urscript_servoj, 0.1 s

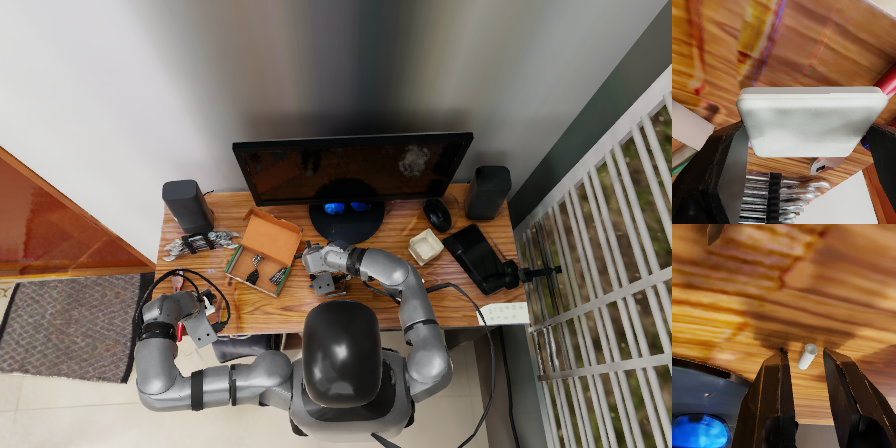R joints -91 -6 87 36 -43 -24 52, 324 73 13, 39 11 -91, -26 96 0, 19. L joints -76 115 -88 -4 46 -50 -24, 193 343 61, 21 9 -97, -42 91 -1, 64. Camera -45 11 1092, 39 0 -92, -4 -100 -2
servoj([-1.5837, -0.1008, 1.5212, 0.6231, -0.7462, -0.4260, 0.9149]) # right
rq_move(195) # right
servoj([-1.3196, 2.0021, -1.5287, -0.0705, 0.8059, -0.8736, -0.4267]) # left
rq_move(52) # left

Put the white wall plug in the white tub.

rq_move(255) # right
rq_move(180) # left
